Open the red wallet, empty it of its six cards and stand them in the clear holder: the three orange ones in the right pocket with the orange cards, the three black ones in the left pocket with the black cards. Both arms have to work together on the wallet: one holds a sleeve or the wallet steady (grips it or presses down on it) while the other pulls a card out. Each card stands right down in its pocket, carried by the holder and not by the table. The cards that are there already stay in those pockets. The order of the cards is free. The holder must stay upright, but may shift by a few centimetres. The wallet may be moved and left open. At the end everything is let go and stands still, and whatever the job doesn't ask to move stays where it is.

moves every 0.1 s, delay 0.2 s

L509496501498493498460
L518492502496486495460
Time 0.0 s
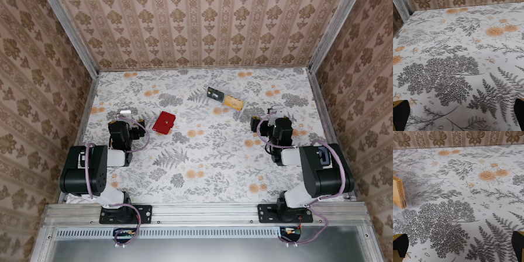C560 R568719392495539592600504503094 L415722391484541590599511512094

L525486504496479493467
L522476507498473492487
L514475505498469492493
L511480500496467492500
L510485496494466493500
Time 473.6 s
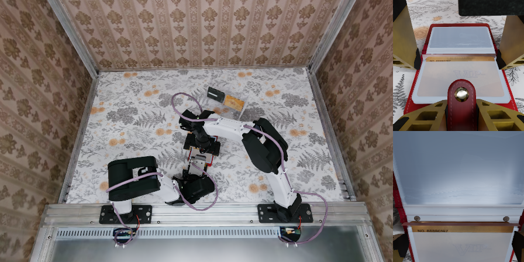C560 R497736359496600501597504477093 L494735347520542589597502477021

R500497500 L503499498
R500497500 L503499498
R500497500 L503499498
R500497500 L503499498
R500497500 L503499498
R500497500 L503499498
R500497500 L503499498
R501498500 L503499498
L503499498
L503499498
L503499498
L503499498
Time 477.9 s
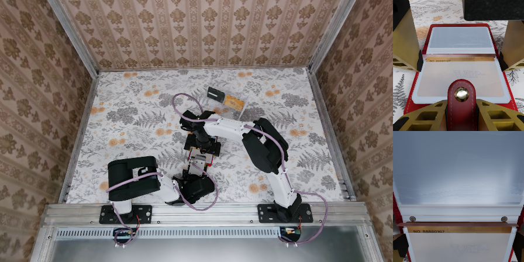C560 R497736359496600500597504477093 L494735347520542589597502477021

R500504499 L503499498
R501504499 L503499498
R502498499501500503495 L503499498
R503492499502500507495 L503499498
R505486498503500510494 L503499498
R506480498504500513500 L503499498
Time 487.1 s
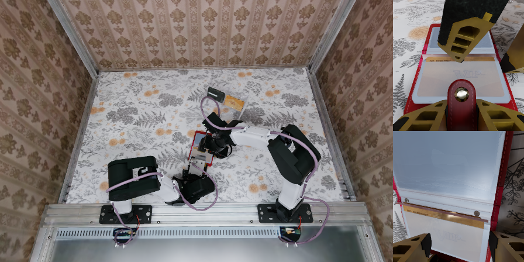C560 R503734357465593508591535478053 L494735347520542589597502477021

R499504502 L503499498
R499503502 L503499498
R498503502 L503499498
R498503501 L503499498
R498504501 L503499498
R499503502 L503499498
R499503502 L503499498
R499503502 L503499498
R498503502 L503499498
R498503501 L503499498
R498503502 L503499498
R499504502 L503499498
R499503502 L503499498
R498503502 L503499498
R498503502 L503499498
R498504502 L503499498
R498504501 L503499498
R498504501 L503499498
R499503502 L503499498
R499504502 L503499498
R499504502 L503499498
R498504502 L503499498
R498504502 L503499498
R498503501 L503499498
R498504501 L503499498
R499504502 L503499498
R499504502 L503499498
R499504502 L503499498
R498504501 L503499498
R498504502 L503499498
R499504502 L503499498
R499504502 L503499498
R498504501 L503499498
R498503502 L503499498
R499505502 L503499498
R499506502 L503499498
R498506502 L503499498
R498505501 L503499498
R498505502 L503499498
R499505502 L503499498
R499505502 L503499498
R498505502 L503499498
R498505502 L503499498
R498505501 L503499498
R499505502 L503499498
R499505502 L503499498
R499505502 L503499498
R498505501 L503499498
R498505502 L503499498
R499505502 L503499498
R499505502 L503499498
R498505501 L503499498
R498505502 L503499498
R498507501 L503499498
R499510502 L503499498
R499510502 L503499498
R499510501 L503499498
R500508500 L503499498
R500505500 L503499498
R500505500 L503499498
R500505500 L503499498
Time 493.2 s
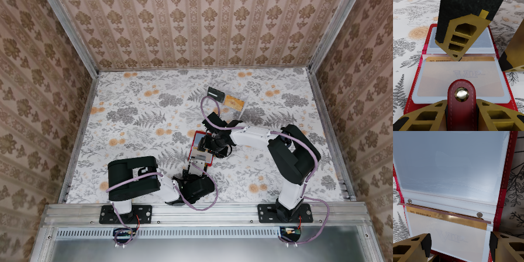C560 R503734357465593508591536479053 L494735347520542589597502477021

R500506500 L503499498
R500506500 L503499498
R500506500 L503499498
R500506500 L503499498
R500506500 L503499498
R500505500 L503499498
R500505500 L503499498
R500505500 L503499498
R500505500 L503499498
R500505500 L503499498
R500505500 L503499498
R500503500 L503499498
L503499498
L503499498
L503499498
R499501500500500500495 L503499498
R499501500500500500495 L503499498
R499501500500500500490 L503499498
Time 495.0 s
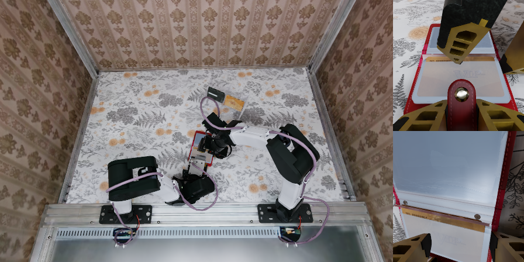C560 R503735357465594508591535478051 L494735347520542589597502477021

R500500501500500500491 L503499498
R499500501500500500495 L503499498
R498499502 L503499498
R498499502 L503499498
R498499502 L503499498
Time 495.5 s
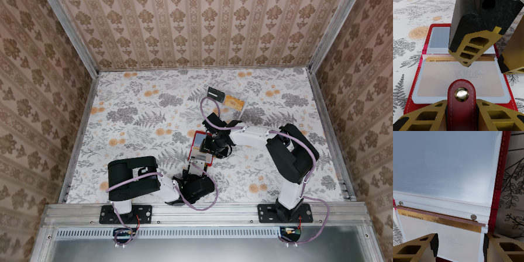C560 R504736357466594507591534478040 L494735347520542589597502477021

R498499502 L503499498
R498499502 L503499498
R498499502 L503499498
R498499502 L503499498
R498496502 L503499498
R498494503 L503499498
R498492504 L503499498
R498489504 L503499498
R498487505 L503499498
R498486506 L503499498
R498487505 L503499498
R498489505 L503499498
R498491504502499502500 L503499498
R498491504502499502500 L503499498
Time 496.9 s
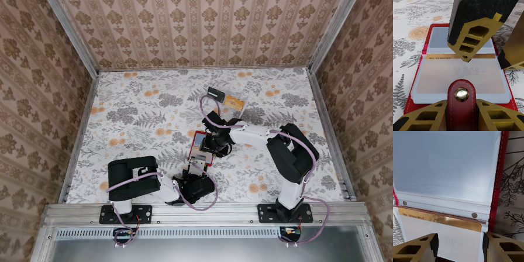C560 R504734357467594506591533477040 L494735347520542589597502477021

R498491504502499502500 L503499498
R497491504502499502500 L503499498
R497491504502499502500 L503499498
R498491504502499502500 L503499498
R498491504502499502500 L503499498
R498491504502499502500 L503499498
R497491504502499502500 L503499498
R497491504502499502500 L503499498
R498491504 L503499498
R498491504502499502500 L503499498
R497490504502499502500 L503499498
R497490503 L503499498
R497489503 L503499498
R497490503 L503499498
R497490503502499501500 L503499498
R497490503502499501500 L503499498
R497490503502499501500 L503499498
R497491503502499502500 L503499498
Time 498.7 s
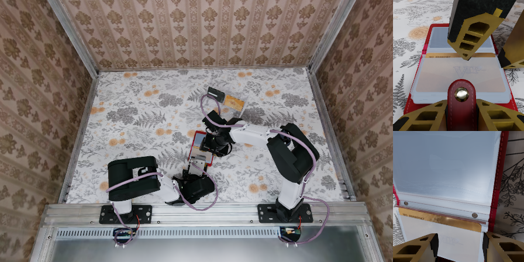C560 R504734358467594506591534477040 L494735347520542589597502477021

R498491503502499502500 L503499498
R498492502502499502500 L503499498
R497492502502499502500 L503499498
R497492502502499502500 L503499498
R497492502502499502500 L503499498
R497492502502499502500 L503499498
R497492502502499502500 L503499498
R497492502 L503499498
R497492502 L503499498
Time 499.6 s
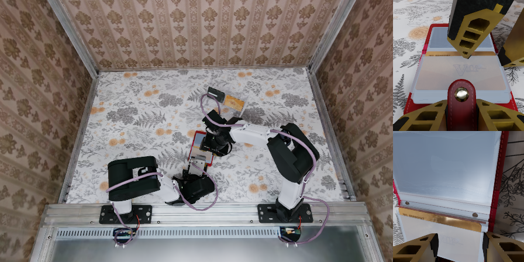C560 R504733358467594506591534477040 L494735347520542589597502477021

R497493502 L503499498
R497493502 L503499498
R497493502 L503499498
R498493502 L503499498
R498493502 L503499498
R497493502 L503499498
R497493501 L503499498
R497493502 L503499498
R498493502 L503499498
R499494501502500502521 L503499498
R500496500502500502521 L503499498
R502497500502500501511 L503499498
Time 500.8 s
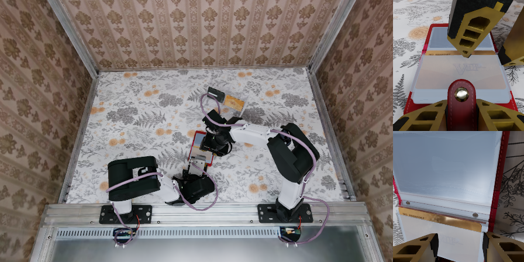C560 R504733358467594506591534478045 L494735347520542589597502477021

R504499498 L503499498
R505494497501500500515 L503499498
R505487497500500500515 L503499498
R506482496500500499508 L503499498
R506478496 L503499498
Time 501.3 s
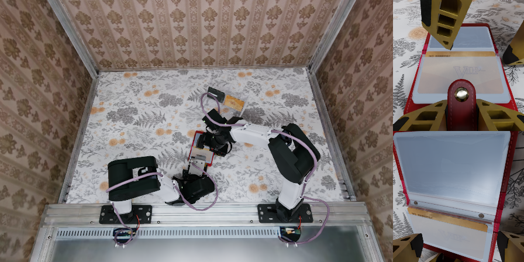C560 R503732359465593507591536479071 L494735347520542589597502477021

R507484495 L503499498
R508492494498500498500 L503499498
R510499492497501497500 L503499498
R510502492497501497500 L503499498
R509501493498501497500 L503499498
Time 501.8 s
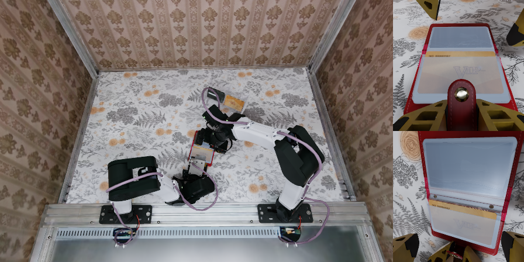C560 R502725360463592509590538480075 L494735347520542589597502477021

R508501494498501497500 L503499498
R508501494498501497500 L503499498
R508501494498501498500 L503499498
R508501494498501498500 L503499498
R508501494498501498500 L503499498
R508501494498501498500 L503499498
R508501494498501498500 L503499498
R508501494498501498500 L503499498
R508502494498501498500 L503499498
R507503495498501498500 L503499498
R506505495498500498500 L503499498
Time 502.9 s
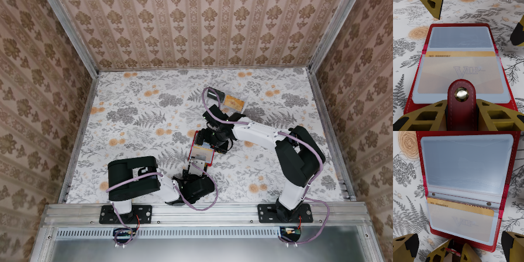C560 R503725359463593509590538480075 L494735347520542589597502477021

R505506495498500497500 L503499498
R505506495498500498500 L503499498
R505506496 L503499498
R504506497 L503499498
R504506496 L503499498
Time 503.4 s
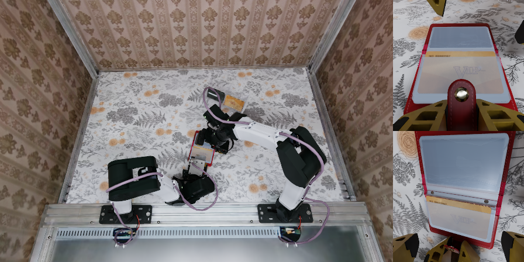C560 R503724359464593509590537479075 L494735347520542589597502477021

R504506496 L503499498
R504506496 L503499498
R504506496 L503499498
R504506496 L503499498
R503505497 L503499498
R502503498 L503499498
R501502499 L503499498
R501502499 L503499498
R501502499 L503499498
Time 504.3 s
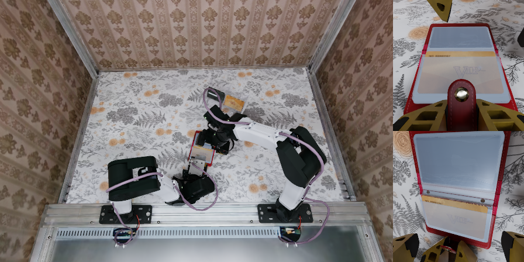C560 R504725358465593508591536479075 L494735347520542589597502477021

R501502499 L503499498
R501502499 L503499498
R501502499 L503499498
L503499498
L503499498
L503499498
L503499498
R498498503500500495519 L503499498
R495496507500501492519 L503499498
R492493512501501489510 L503499498
R490495516502502486500 L503499498
R492500513501502484500 L503499498
R494502510501502482500 L503499498
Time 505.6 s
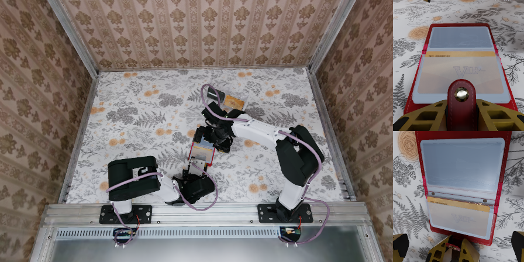C560 R503722360468594508592533479093 L494735347520542589597502477021

R498505507500503482500 L503499498
R499508505501503483500 L503499498
R501510502500504483500 L503499498
R501511502501504483500 L503499498
R499510503501504484500 L503499498
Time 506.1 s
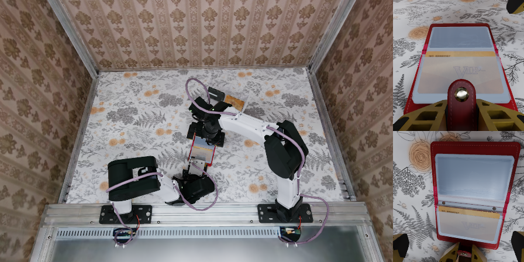C560 R499720364482598509596520480093 L494735347520542589597502477021

R499510503502504484500 L503499498
R501511503501504487500 L503499498
R503512502501503490500 L503499498
R504513501501503492500 L503499498
R502514502501503494500 L503499498
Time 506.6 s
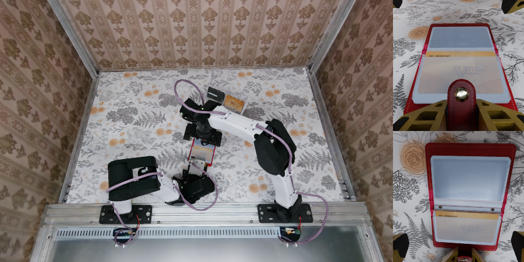C560 R498722364494599510598508480093 L494735347520542589597502477021

R501515502501503494500 L503499498
R501517502501502494500 L503499498
R501517502501502494500 L503499498
R501517502501502495500 L503499498
R501516501501502495500 L503499498
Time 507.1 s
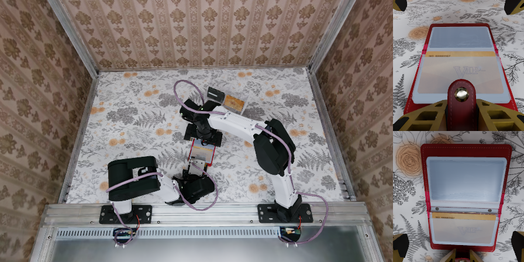C560 R498722364495599510598507479093 L494735347520542589597502477021

R501516501501502495500 L503499498
R500515502501502495500 L503499498
R500514502501502495500 L503499498
R500514502501502495500 L503499498
R499514502501502495500 L503499498
R499514503502502495500 L503499498
R499514503501502495500 L503499498
R499514503501502495500 L503499498
R499514503501502496500 L503499498
R499513503502502496500 L503499498
R499513503502502496500 L503499498
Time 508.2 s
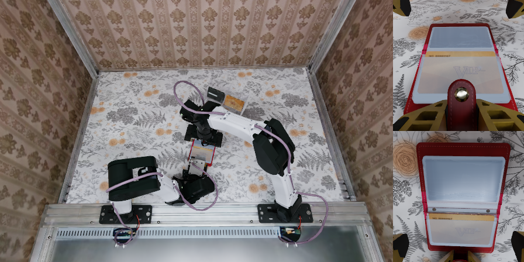C560 R499723364496599509598506479093 L494735347520542589597502477021

R499513502501502496500 L503499498
R499513502501502495500 L503499498
R499513502501502495500 L503499498
R499513503502502496500 L503499498
R499513503502502496500 L503499498
R499513503502502496500 L503499498
R499513502501502495500 L503499498
R500513502501502495500 L503499498
R499512502501502496500 L503499498
R498508503502502497500 L503499498
R498507503502502498500 L503499498
R498507502501501498500 L503499498
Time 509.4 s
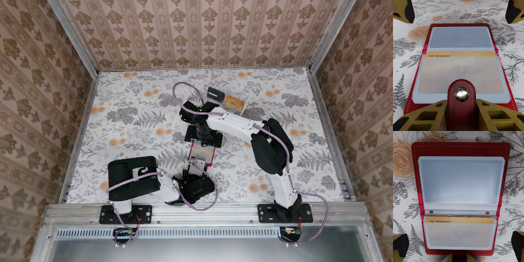C560 R499724364498600509598504478093 L494735347520542589597502477021

R498507502 L503499498
R498507502501501497500 L503499498
R498507502 L503499498
R498507502 L503499498
R498507502 L503499498
R498507502 L503499498
R498507502 L503499498
R497512503502501499500 L503499498
R496515503503501499500 L503499498
R497515503 L503499498
R498515503502501500500 L503499498
R497515503 L503499498
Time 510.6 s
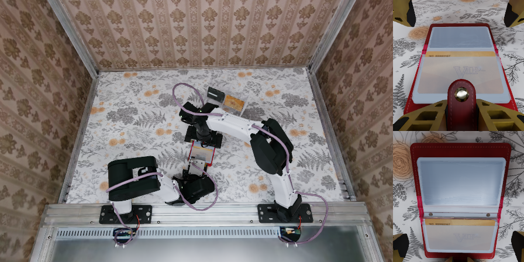C560 R499726364498599510597504478093 L494735347520542589597502477021

R498516503502501500500 L503499498
R498512503 L503499498
R498510503 L503499498
R498508503 L503499498
R499508502 L503499498
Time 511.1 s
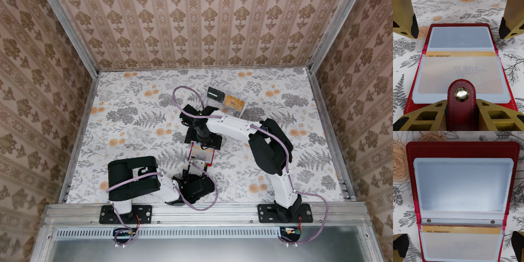C560 R498729364497599511597505478093 L494735347520542589597502477021

R500509501 L503499498
R500509501 L503499498
R500509501 L503499498
R500509501 L503499498
R500509501 L503499498
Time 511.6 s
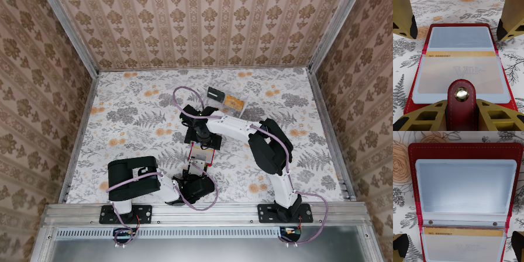C560 R498729364497599512597506478093 L494735347520542589597502477021

R501509501 L503499498
R501509500 L503499498
R501508500 L503499498
R501508501 L503499498
R500508501 L503499498
R500508501 L503499498
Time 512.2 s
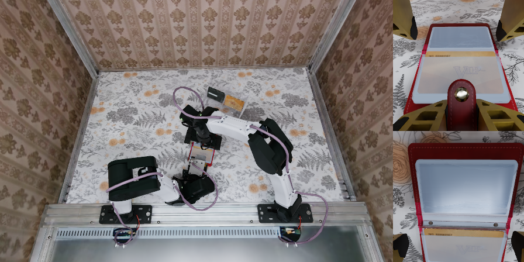C560 R498730364496599512597506478093 L494735347520542589597502477021

R500507501 L503499498
R500507501 L503499498
R500507501 L503499498
R500507501 L503499498
R500507501 L503499498
R500506501 L503499498
R500503500 L503499498
L503499498
L503499498
L503499498
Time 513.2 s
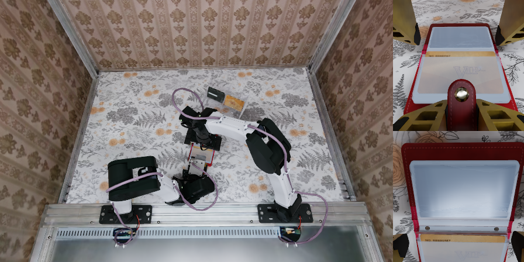C560 R498732365498599512597505477093 L494735347520542589597502477021

L503499498
R500502499 L503499498
R499503498499499499500 L503499498
R499504498 L503499498
R500505498 L503499498
R500505499499500499500 L503499498
R501505499 L503499498
R501506499498500498500 L503499498
